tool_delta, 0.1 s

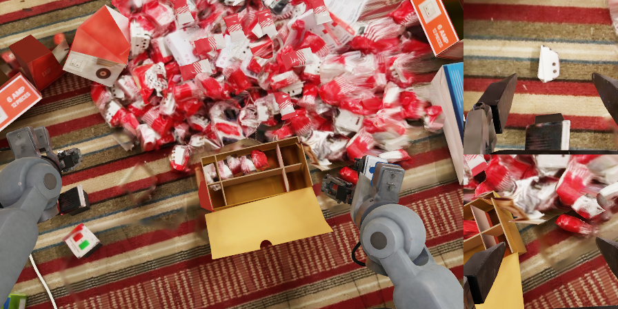R 233 1178 261, -4 88 48, 98 12 -14, 87. L -362 1216 313, -13 91 39, 94 -1 33, 70. Camera 1328, 0 97 26, 100 0 0

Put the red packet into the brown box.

R503511528489487516492 L500500500500500500501
